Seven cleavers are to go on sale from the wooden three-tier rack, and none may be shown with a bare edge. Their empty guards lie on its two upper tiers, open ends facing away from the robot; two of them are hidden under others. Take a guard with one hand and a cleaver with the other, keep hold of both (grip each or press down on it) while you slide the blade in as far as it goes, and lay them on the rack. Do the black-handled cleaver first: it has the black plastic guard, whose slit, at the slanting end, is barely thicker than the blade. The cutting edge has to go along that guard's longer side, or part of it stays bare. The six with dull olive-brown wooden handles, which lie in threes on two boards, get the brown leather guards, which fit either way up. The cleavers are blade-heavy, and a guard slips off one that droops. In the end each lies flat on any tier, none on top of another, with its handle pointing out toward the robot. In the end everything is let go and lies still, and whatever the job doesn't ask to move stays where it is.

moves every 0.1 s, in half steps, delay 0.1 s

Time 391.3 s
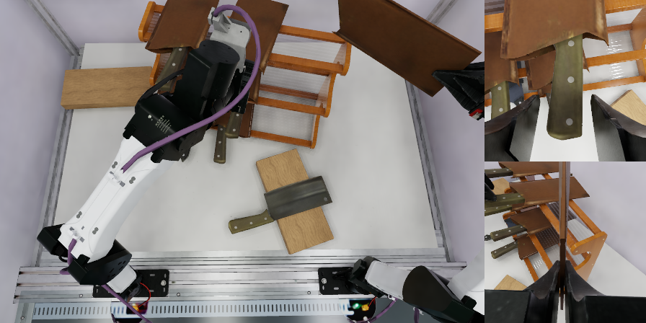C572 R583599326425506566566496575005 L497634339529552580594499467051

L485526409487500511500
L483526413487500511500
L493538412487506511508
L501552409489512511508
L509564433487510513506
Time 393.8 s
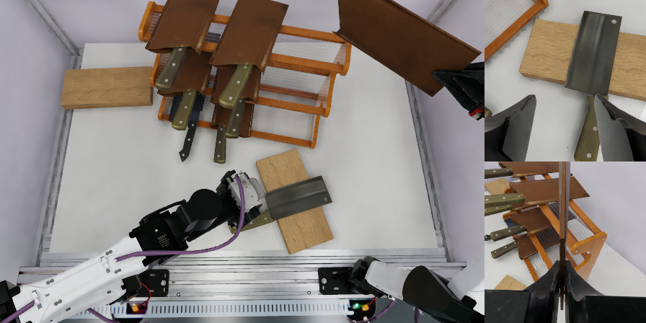C572 R583599326425506566566496575005 L512674292579539548551502414059

L548598459503538506500
L542598458501536508500
L536586460499532508500
L533584463499530508500
L523580466497524510500
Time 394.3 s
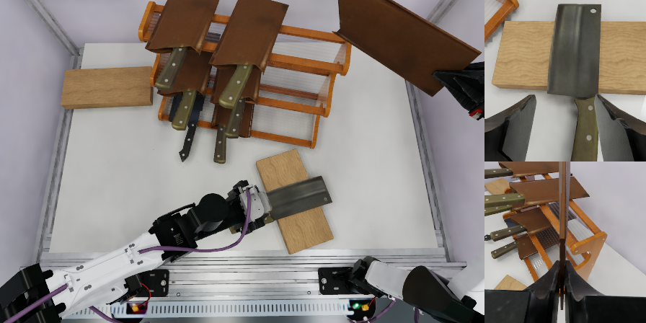C572 R583599326425506566566496575005 L518685288585537537538505408059

L517578468495520513500
L511572471493516515500
L509574473492514517500
L507580471490514519500
L505580471490514519500
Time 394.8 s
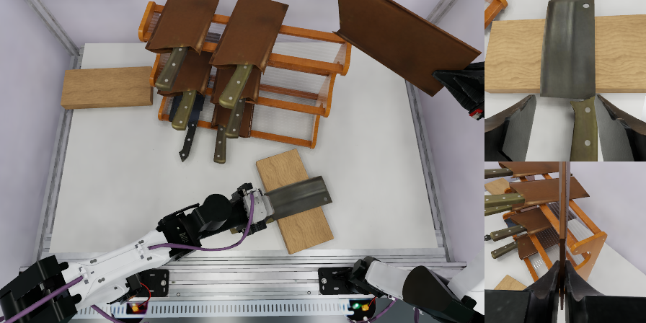C572 R583599326425506566566496575005 L520689288586538533534505406059

L505578471490514519500
L503576472490512519500
L503574472490512519500
L501570472492512517500
L501564472492512517500
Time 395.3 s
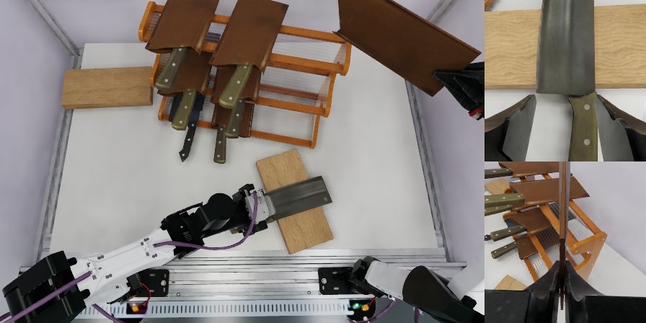C572 R583599326425506566566496575005 L520693287585541532533504406059

L501562472491512515500
L501560472491512515500
L501560472491512515500
L501560472491512515500
L501560472491512515500
L501560472491512515500
L501556474493510515500
L498542480495508511500
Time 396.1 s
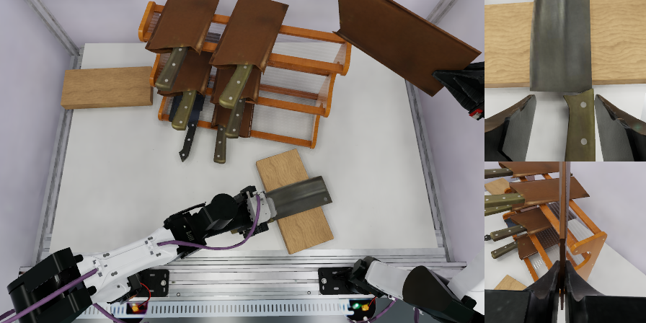C572 R583599326425506566566496575005 L520698285584546528530503405059

L499520490498504504500
L500506498
L500504500
hold
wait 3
L498504500
